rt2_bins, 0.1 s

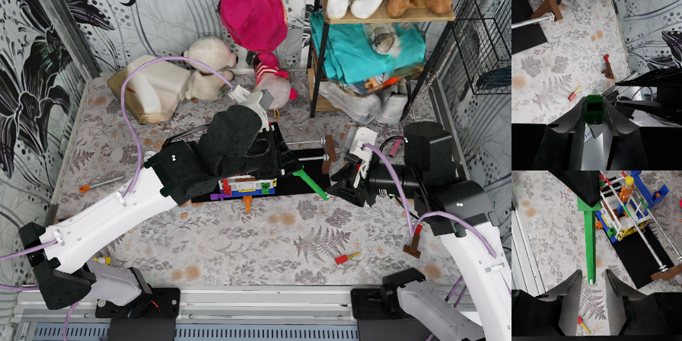R 180 -138 302, 35 84 -42, 93 -37 4, 25. L 210 -60 330, 51 -70 -50, -32 -69 65, 16. Camera -157 -10 963, 49 3 -87, 1 -100 -3

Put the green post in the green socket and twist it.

0 128 128 128 128 128 128 182 129 127 129 126 127 130 255
